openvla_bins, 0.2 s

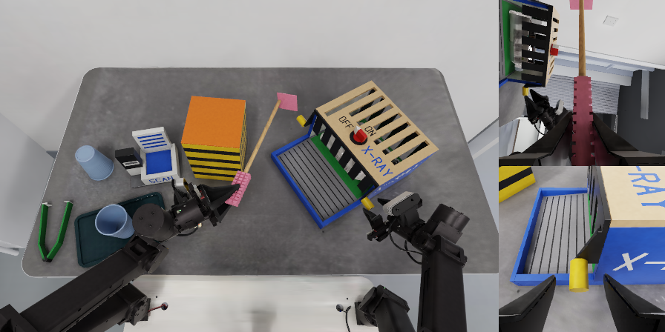R 331 110 805, -41 -37 83, 86 -46 22, 51. L -30 56 669, 89 -44 12, -16 -55 -82, 18. Camera 893, 0 -43 -90

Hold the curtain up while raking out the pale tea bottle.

125 127 137 128 129 128 150 127 130 130 133 121 129 0
